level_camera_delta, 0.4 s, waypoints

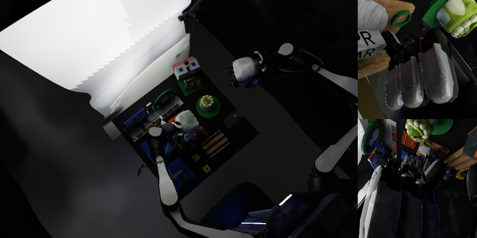R 266 1231 505, -3 79 -62, 100 0 -5, 24, tips 40 96 67, 43 46 72, 23 74 5, 38 72 -9, 49 71 -26. L 37 1366 331, 36 83 -42, 76 0 64, 63, tips 31 -116 77, 32 -28 80, 17 -76 7, 31 -76 -4, 42 -79 -24. Camera 1392, 0 96 28, 100 0 0

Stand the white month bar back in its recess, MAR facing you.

R500500500500500500504i500500500 L495481503505500506486t500500500
